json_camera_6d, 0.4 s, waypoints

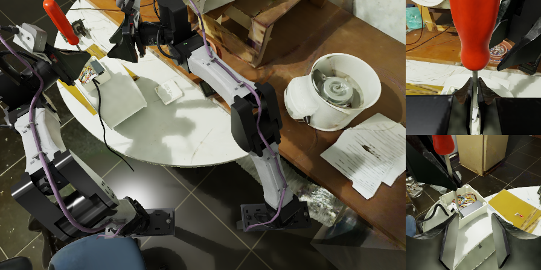R -242 -238 647, -100 6 -2, -6 -91 40, 45. L -306 -208 622, 56 -76 33, 83 51 -23, 5. Camera 798, 0 -38 -92
{"right": {"position": [-0.242, -0.238, 0.647], "rotation": [-0.003, -0.405, -0.914, -0.059, -0.913, 0.404], "gripper": 0.045}, "left": {"position": [-0.306, -0.208, 0.622], "rotation": [0.000, -0.402, -0.915, 0.829, 0.512, -0.225], "gripper": 0.005}}

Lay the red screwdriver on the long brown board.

{"right": {"position": [-0.263, -0.216, 0.659], "rotation": [-0.008, -0.402, -0.916, -0.100, -0.911, 0.400], "gripper": 0.045}, "left": {"position": [-0.307, -0.208, 0.621], "rotation": [0.006, -0.404, -0.915, 0.816, 0.531, -0.229], "gripper": 0.000}}
